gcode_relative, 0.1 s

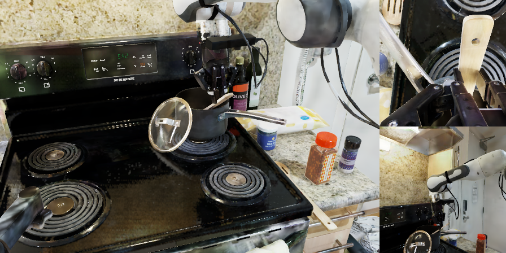R 648 -59 154, -26 3 -97, 11 99 0, 23. Camera -101 497 574, 75 -46 -48, -52 -85 0

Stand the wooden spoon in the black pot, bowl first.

G91 G1 X-0.1 Y-0.2 Z-0.3 A0.0 B0.0 C0.0 S0.0
